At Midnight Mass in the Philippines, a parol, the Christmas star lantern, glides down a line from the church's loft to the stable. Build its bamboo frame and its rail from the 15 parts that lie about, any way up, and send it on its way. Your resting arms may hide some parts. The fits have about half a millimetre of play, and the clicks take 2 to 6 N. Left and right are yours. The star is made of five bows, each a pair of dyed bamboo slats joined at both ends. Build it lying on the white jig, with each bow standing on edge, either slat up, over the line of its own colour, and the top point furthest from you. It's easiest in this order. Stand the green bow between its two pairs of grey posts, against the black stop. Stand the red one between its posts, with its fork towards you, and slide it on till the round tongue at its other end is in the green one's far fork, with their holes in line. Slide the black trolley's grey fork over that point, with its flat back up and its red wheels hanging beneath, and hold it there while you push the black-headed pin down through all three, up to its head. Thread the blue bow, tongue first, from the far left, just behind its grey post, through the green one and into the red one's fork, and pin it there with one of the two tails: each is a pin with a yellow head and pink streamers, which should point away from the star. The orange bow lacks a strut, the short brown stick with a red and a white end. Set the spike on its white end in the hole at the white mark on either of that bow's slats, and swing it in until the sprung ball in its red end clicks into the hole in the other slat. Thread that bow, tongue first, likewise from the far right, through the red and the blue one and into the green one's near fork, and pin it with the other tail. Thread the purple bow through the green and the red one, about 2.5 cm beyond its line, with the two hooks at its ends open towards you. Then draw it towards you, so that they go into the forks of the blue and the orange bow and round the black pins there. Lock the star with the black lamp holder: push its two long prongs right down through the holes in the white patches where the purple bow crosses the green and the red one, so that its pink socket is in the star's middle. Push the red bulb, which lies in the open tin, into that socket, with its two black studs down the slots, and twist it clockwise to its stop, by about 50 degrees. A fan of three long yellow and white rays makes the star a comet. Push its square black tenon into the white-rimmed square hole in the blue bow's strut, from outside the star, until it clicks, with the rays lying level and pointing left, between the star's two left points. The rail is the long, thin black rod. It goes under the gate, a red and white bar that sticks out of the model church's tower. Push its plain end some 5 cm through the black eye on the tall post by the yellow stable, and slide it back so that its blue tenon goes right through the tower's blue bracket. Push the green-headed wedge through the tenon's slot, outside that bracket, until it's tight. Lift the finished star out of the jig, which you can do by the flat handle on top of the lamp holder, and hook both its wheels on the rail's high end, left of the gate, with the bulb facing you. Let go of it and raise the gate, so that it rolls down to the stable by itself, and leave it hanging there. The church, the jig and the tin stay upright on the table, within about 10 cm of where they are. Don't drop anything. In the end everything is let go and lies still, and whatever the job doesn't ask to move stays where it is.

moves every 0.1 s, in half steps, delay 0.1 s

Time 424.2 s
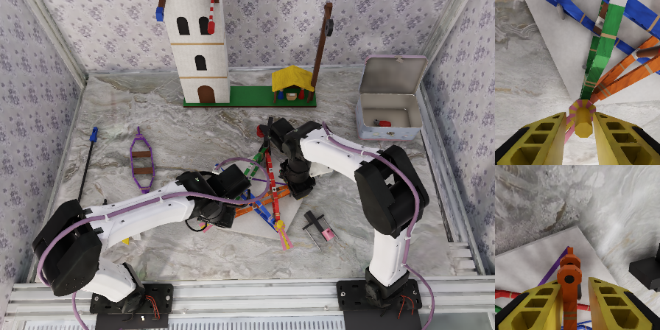C561 R526732355501600495543495410022 L475722334505597522596501473026

R494392514510504505500 L507400490509500492500
R492398512510502505500 L507406493510500491500
R492418512511504506500 L506432495510502491500
R494440511512504508500 L503466494506502495500
